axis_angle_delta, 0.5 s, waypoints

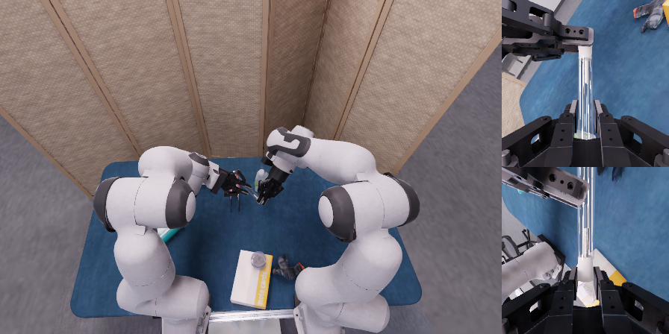R 385 -37 203, -55 47 -69, 23 -70 -67, 18. L 448 32 178, -11 -84 -53, -60 48 -63, 17. Camera -134 -9 1205, 56 2 -83, 2 -100 -1

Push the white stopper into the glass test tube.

right position: 0.6 0.4 -0.3; rotation: 0.95 0.27 -0.16 0.1; gripper: 0.0
left position: 0.0 0.0 0.0; rotation: -0.88 0.37 -0.29 0.1; gripper: 0.0
